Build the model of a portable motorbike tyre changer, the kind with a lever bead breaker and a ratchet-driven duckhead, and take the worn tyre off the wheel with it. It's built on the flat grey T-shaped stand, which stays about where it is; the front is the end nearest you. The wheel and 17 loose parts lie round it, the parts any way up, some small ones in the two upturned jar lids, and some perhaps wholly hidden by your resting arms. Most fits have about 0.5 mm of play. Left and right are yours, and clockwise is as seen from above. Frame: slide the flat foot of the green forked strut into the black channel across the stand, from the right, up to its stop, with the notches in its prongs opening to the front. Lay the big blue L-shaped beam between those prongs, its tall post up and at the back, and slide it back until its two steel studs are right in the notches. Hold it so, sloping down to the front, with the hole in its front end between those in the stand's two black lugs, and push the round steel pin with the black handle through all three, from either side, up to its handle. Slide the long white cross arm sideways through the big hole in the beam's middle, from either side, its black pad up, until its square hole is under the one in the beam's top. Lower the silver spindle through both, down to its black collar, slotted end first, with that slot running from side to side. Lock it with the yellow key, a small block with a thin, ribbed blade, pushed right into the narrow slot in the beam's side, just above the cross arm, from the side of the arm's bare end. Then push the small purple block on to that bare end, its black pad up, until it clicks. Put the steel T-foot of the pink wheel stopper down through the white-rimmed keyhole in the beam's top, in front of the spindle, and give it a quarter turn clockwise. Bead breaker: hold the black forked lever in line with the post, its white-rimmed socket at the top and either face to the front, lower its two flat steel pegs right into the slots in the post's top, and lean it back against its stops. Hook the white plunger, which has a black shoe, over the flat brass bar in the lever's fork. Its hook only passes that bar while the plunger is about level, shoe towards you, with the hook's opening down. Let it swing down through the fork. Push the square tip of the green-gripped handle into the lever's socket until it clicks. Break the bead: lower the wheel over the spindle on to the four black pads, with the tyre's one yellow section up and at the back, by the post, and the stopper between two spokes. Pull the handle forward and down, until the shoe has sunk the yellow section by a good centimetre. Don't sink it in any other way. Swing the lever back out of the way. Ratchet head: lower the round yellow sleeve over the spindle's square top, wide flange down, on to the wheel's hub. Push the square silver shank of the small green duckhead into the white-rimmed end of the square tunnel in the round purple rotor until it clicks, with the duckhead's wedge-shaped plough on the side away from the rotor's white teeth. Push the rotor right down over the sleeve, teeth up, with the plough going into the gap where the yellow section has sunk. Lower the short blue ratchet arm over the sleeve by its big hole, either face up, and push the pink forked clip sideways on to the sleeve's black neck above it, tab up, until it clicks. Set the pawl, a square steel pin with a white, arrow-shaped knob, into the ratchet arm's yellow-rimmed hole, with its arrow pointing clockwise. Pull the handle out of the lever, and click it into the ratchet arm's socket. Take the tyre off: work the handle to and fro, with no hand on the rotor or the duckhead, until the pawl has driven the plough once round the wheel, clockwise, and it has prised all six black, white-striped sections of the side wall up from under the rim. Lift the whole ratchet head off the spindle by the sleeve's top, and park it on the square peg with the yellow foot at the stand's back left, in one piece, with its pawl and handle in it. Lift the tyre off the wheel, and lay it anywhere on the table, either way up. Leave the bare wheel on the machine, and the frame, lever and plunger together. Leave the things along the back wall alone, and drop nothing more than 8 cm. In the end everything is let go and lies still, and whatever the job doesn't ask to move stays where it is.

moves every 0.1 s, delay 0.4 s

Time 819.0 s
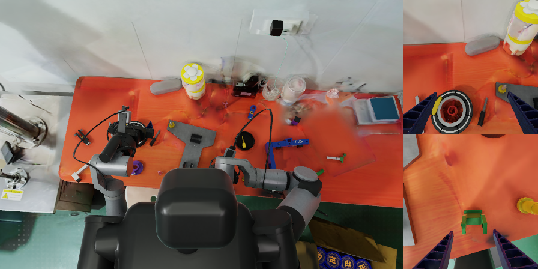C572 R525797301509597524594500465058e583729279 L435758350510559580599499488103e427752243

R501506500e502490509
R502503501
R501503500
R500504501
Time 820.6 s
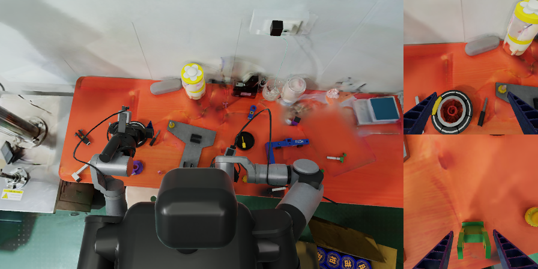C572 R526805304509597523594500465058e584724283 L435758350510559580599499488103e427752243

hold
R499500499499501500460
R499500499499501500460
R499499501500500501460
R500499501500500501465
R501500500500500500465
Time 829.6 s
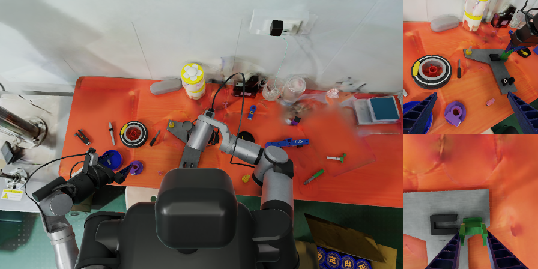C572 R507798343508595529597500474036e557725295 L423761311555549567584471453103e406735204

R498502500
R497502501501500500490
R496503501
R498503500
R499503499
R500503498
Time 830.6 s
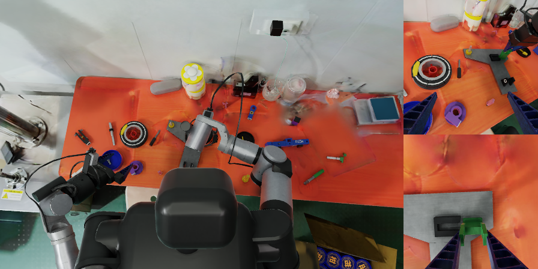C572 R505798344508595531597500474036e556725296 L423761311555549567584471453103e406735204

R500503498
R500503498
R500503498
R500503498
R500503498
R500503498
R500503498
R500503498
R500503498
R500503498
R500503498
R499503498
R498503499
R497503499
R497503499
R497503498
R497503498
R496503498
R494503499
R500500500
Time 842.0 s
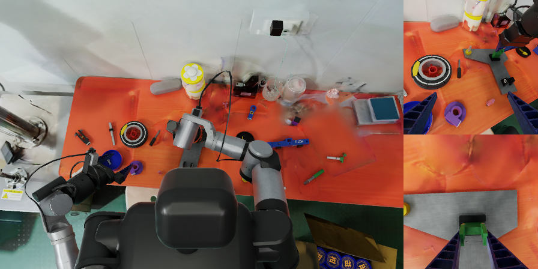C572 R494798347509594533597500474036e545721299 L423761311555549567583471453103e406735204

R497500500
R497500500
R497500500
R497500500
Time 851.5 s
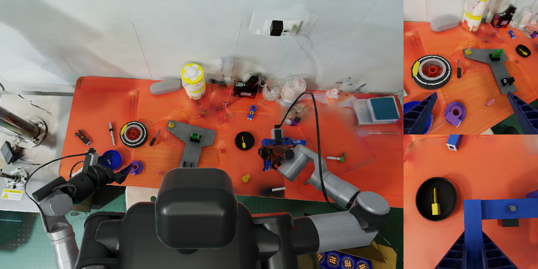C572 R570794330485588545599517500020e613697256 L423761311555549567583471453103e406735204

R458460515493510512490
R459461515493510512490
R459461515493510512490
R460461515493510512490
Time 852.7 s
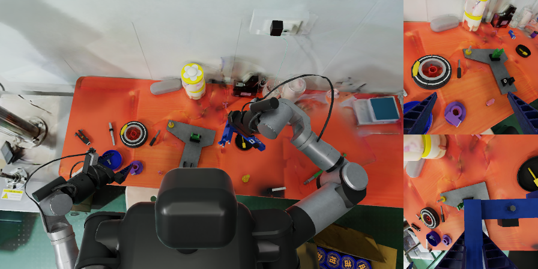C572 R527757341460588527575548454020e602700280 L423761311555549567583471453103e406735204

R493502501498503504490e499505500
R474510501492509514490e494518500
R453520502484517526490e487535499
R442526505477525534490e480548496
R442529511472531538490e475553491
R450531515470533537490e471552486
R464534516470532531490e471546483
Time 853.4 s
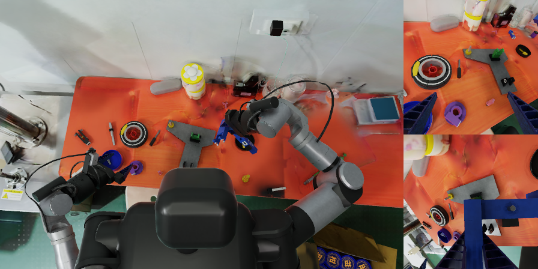C572 R519758342450583524563554444020e600705280 L423761311555549567583471453103e406735204

R477532513475526524490e475536483
R489522508484517515490e484522488
R498510503493507505490e494508494
R500502501
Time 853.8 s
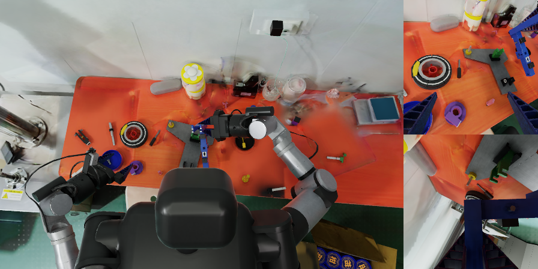C572 R495769347422558525502541409020e590724277 L423761311555549567583471453103e406735204

hold
hold
hold
hold
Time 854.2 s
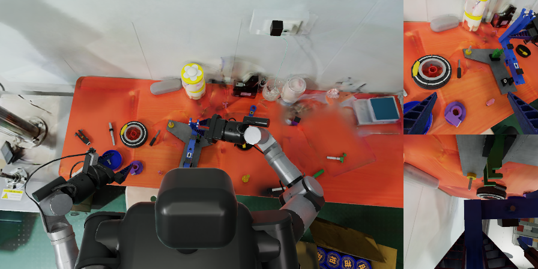C572 R491776350418549530477521405020e584732272 L423761311555549567583471453103e406735204

R500502500
R500504501
R500504501500501501490
R500504501
R501505501
R502505500
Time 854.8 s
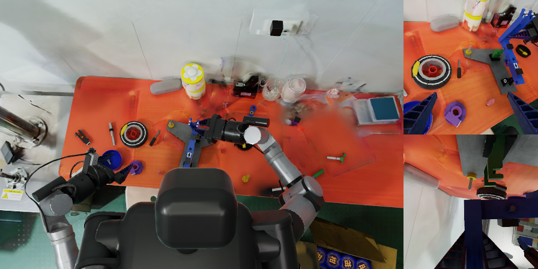C572 R491777350418549530477521405020e583733272 L423761311555549567583471453103e406735204

R501505500499501500490
R501506500
R501506500
R500504499
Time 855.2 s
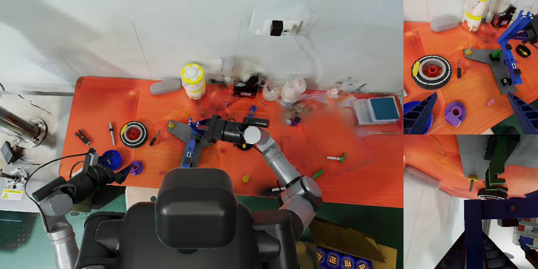C572 R491778351418548531477522405020e582734272 L423761311555549567583471453103e406735204

R500502499
R500502499
R500502499
hold
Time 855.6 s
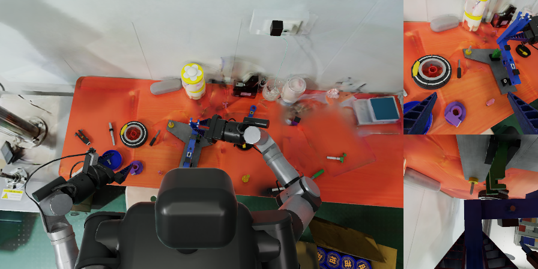C572 R491779351418548532476521405020e582734272 L423761311555549567583471453103e406735204

hold
R500503499
R501504499
R501504500
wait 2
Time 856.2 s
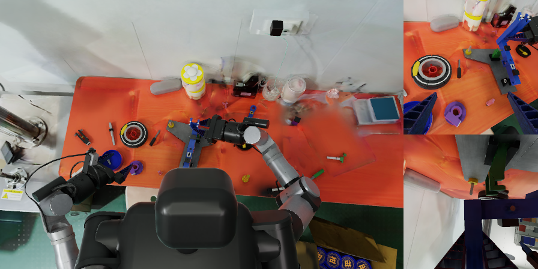C572 R491780351418548531476521405020e581734272 L423761311555549567583471453103e406735204

hold
hold
hold
hold
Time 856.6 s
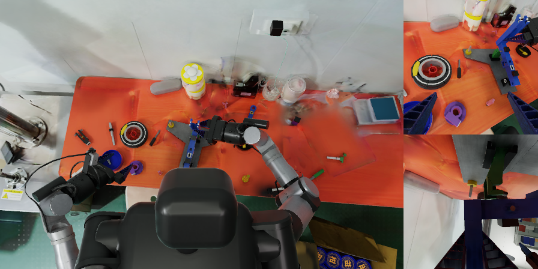C572 R491781351418549531476521405020e581735272 L423761311555549567583471453103e406735204

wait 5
R500501500
R500502501
R500502501
R500502501
hold
R500502501
R500502501
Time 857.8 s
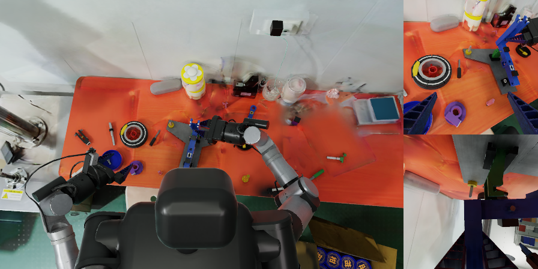C572 R491782351418549531476521405020e581735272 L423761311555549567583471453103e406735204

R500503501
R500500500
hold
hold
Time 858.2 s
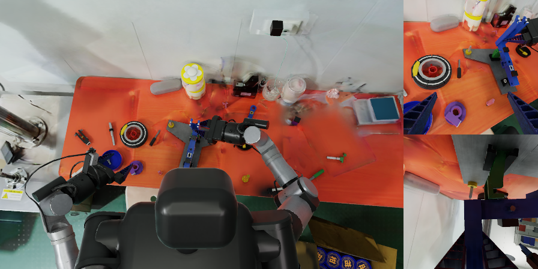C572 R491782351418548531476520405020e580735272 L423761311555549567583471453103e406735204

hold
hold
R500499500
R500497499
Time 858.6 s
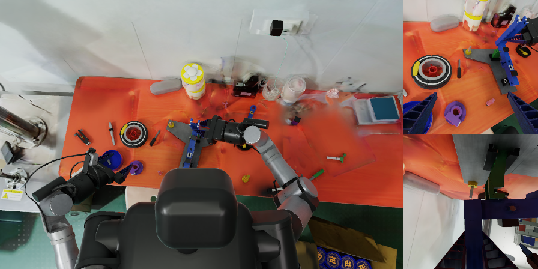C572 R491782351418548531476520405020e580735272 L423761311555549567583471453103e406735204

R500497499
hold
hold
hold
hold
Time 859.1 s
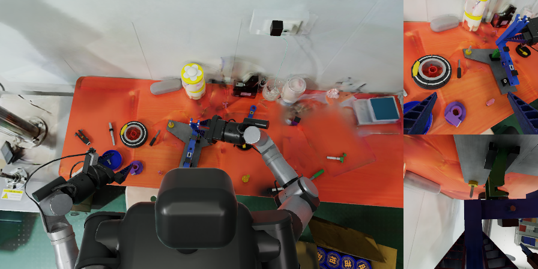C572 R491781351418548532476521405020e581735272 L423761311555549567583471453103e406735204

R501501499
hold
hold
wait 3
R500501501
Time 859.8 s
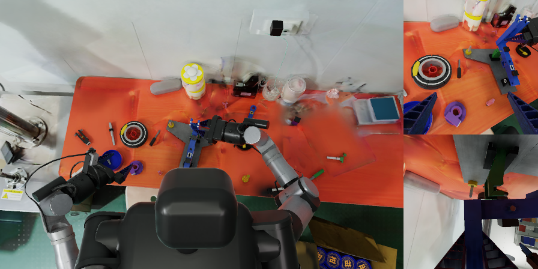C572 R491781351418548531476521405020e581735272 L423761311555549567583471453103e406735204

R500502501
R500503501
R499502501
R500502501
R500501501
R500501501
R500503502
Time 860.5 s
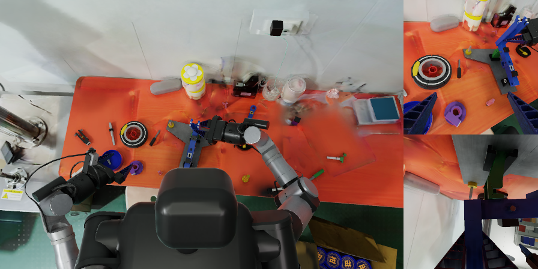C572 R492782351418549531476521405020e580735272 L423761311555549567583471453103e406735204

R500504502
R500505502
R500504502
R500504502
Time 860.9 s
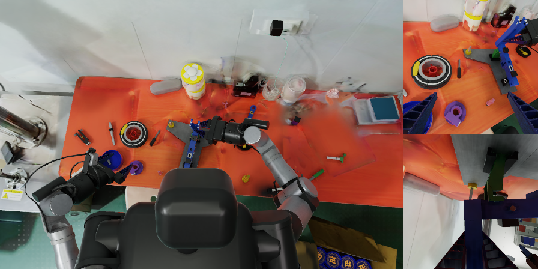C572 R492783351418549531476521405020e580735272 L423761311555549567583471453103e406735204

R500503503
R500504503
R500504503
R500502502
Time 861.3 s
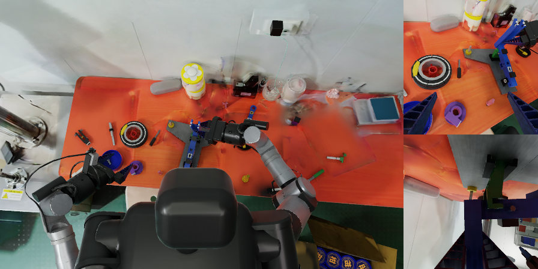C572 R492785351418549531476520405020e579736272 L423761311555549567583471453103e406735204

R500501502
R500501502
hold
hold
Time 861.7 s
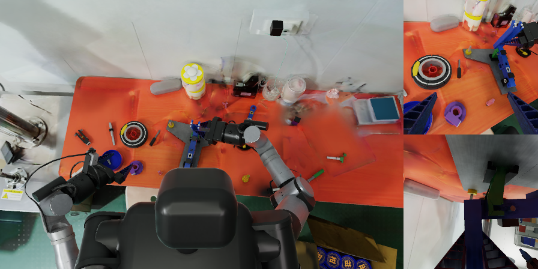C572 R492787352418549531476520405020e577737272 L423761311555549567583471453103e406735204

hold
hold
hold
R500499502
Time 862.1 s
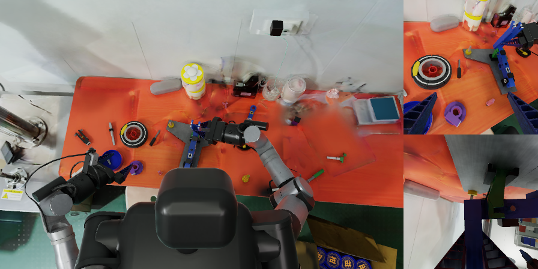C572 R492788352418549531476520405020e577737273 L423761311555549567583471453103e406735204

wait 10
R500499500
R500499501
R500499502
R501499502
R501499502
R501499502
R501499504
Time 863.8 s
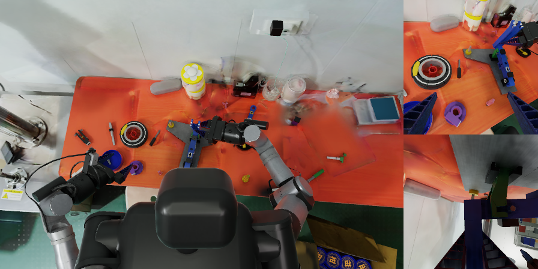C572 R492787353418548531476521405020e577737273 L423761311555549567583471453103e406735204

R501499505
R501499504
R501499503
R501499504
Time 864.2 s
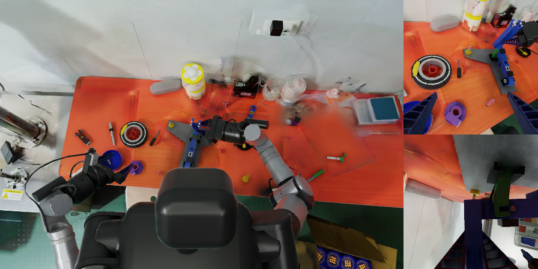C572 R492787353418549531476521405020e577736274 L423761311555549567583471453103e406735204

R501499504
R501500503
R501500502
hold
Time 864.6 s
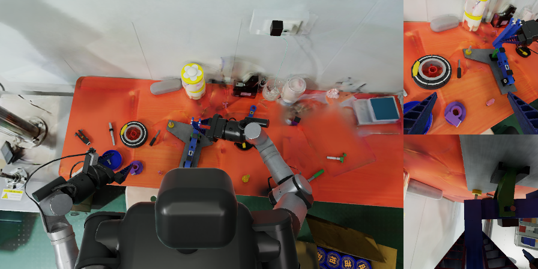C572 R493787355418549531476521405020e576736275 L423761311555549567583471453103e406735204

hold
hold
hold
L505510508494501505460
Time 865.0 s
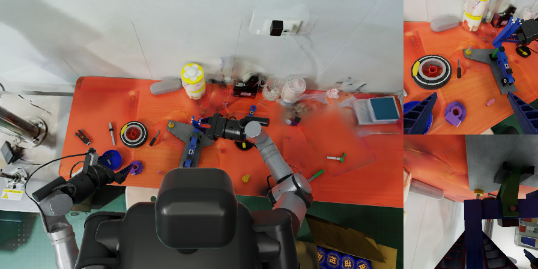C572 R493787356418548531476521405020e575736276 L423761311555549567583471453103e406735204

L509519517487503510460
L515518522486505511460
L515519522486505511464
L515520521486505511477
L513521522486505511490
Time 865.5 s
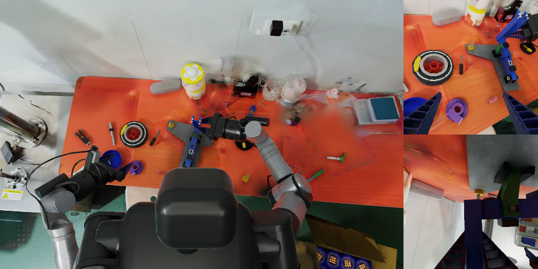C572 R493787356418548531476521405020e575736276 L424765313552557564585471456081e403735208

L513521522486504511500
L513520522486504511500
L513520522485504511500
L512521522485504511500
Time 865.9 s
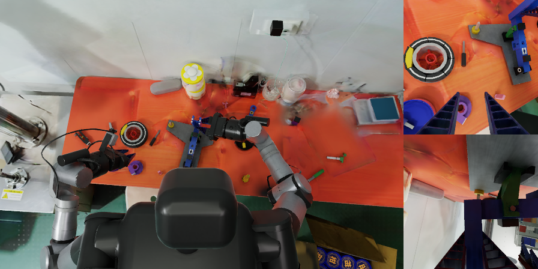C572 R493787356418548531476521405020e575736276 L429774321545577546587475457037e392735229

L511521522485504511500
L512521521485503511500
L511519520487503510500e522481554
L509516517489503508500e520479545
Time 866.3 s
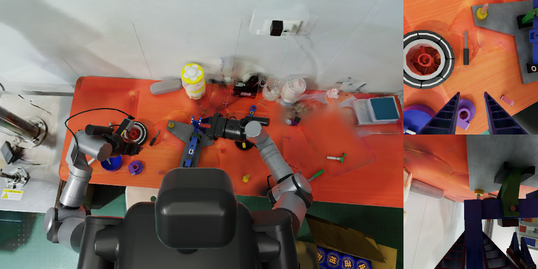C572 R493787356418548531476521405020e575736276 L434783330533591525588479457037e392733255

L503513514491502508500
L503507508495501504500
L503505506495500503500
L502506507495500504500e513487519
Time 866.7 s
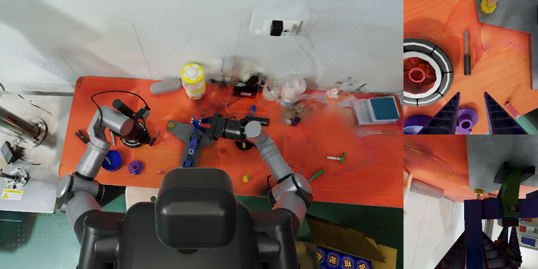C572 R493787356418548531476521405020e575736276 L439791338521598505589483457037e400729277

L504506508496501504500e514486519
L500505506496501504500
L502504504497501503500
L502503504497500502500
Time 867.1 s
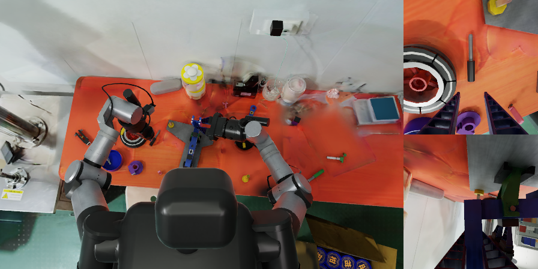C572 R493787356418548531476521405020e575736276 L440795341515599496589485457037e407725287

L501504504497500502500
L501503505497500502500
L501503504e509490510
L500501503e503492506
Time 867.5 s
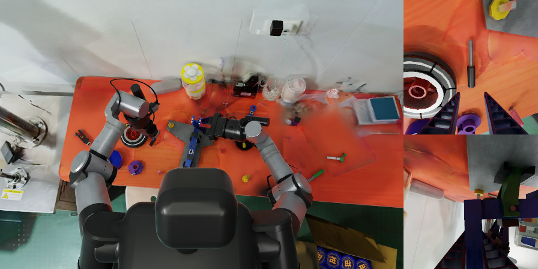C572 R493787356418548531476521405020e575736276 L441797343510599490589487456037e413721293

L496500501
L498499501
hold
hold
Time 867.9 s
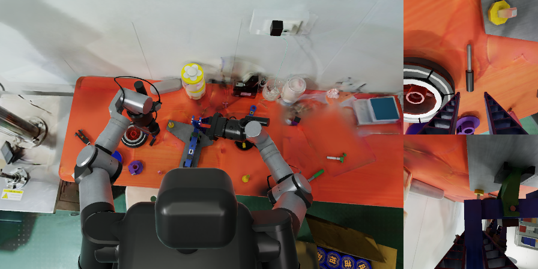C572 R493787356418548531476521405020e575736276 L442798344509599487589486457037e417718296

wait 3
L501510498501501503485
L502517497501501505485
L504517494501501504491
L501515496
L501513497
